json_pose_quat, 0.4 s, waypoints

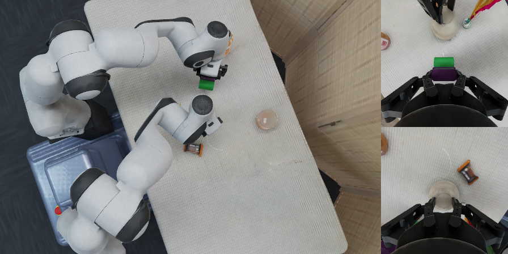R 495 19 88, -1 0 -100, -96 -29 1, 46. L 597 173 110, -11 -17 -98, -85 53 0, 59. Camera 393 -141 1495, 4 10 -99, 93 -37 0
{"right": {"position": [0.495, 0.019, 0.088], "rotation": [0.004, 0.803, -0.597, -0.003], "gripper": 0.046}, "left": {"position": [0.597, 0.173, 0.110], "rotation": [0.092, 0.480, -0.871, 0.048], "gripper": 0.059}}

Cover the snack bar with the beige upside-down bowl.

{"right": {"position": [0.495, 0.020, 0.105], "rotation": [0.002, 0.799, -0.602, 0.000], "gripper": 0.006}, "left": {"position": [0.597, 0.174, 0.110], "rotation": [0.091, 0.479, -0.872, 0.049], "gripper": 0.019}}
